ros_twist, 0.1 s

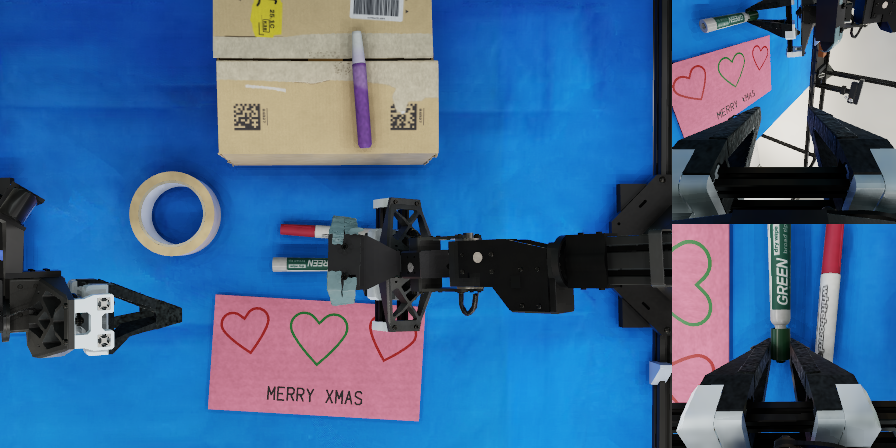R -16 -53 23, -4 46 -89, 100 -1 -5, 13. L -53 154 206, 2 -87 -48, -1 -48 87, 39. Camera 10 -4 851, 3 -2 -100, 0 -100 2

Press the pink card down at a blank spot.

right_twist: {linear: {x: 0.000, y: 0.000, z: 0.000}, angular: {x: 0.00, y: 0.00, z: 0.00}}
right_gripper: {position: 0.000}
left_twist: {linear: {x: -0.004, y: -0.001, z: 0.004}, angular: {x: -0.03, y: 0.02, z: -0.03}}
left_gripper: {position: 0.040}
